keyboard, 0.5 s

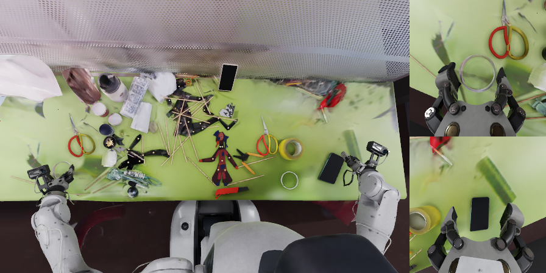R 737 978 36, 26 82 51, 89 0 -45, 104. L -561 1054 -17, -28 68 67, 93 3 36, 86. Camera 1110, 7 99 13, 100 -7 0

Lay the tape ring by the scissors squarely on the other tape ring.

R> x1 L> d126 r55 w18 i19 e13 l1 x7
